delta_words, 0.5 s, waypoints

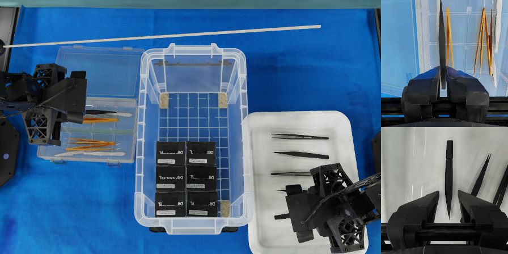R 236 747 57, -20 98 -3, -16 0 99, 27. L -250 719 257, 30 94 13, -3 15 -99, 6. Camera 766, -1 95 30, 100 1 0

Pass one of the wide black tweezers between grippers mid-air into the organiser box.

R right 2 down 8 away 1 tipaway 0 close 14 L left 1 down 17 away 4 tipaway 0 close 6
